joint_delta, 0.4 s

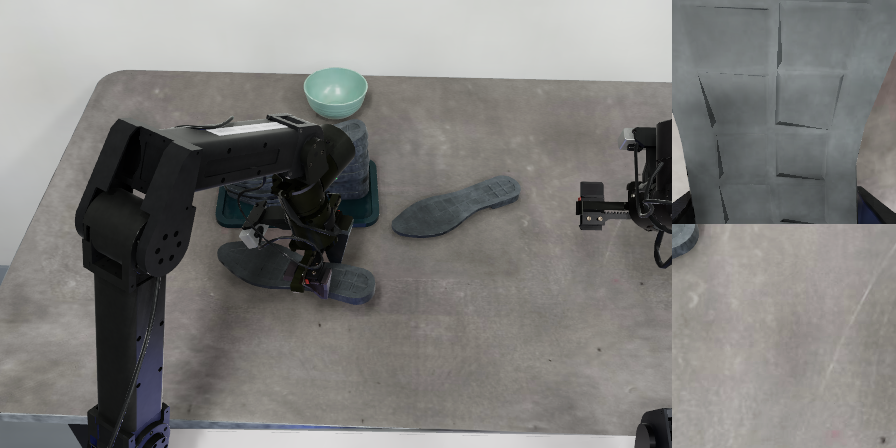R joints -2 65 50 -31 -3 1, 329 -312 161, 64 -1 -77, -2 -100 -1, 87. L joints -32 107 79 -55 11 -105, 289 84 63, -4 -20 -98, 95 -30 2, 53. Camera -318 63 822, 68 1 -73, 2 -100 0

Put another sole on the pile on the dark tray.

R500500500500500500501 L517509534492504495460
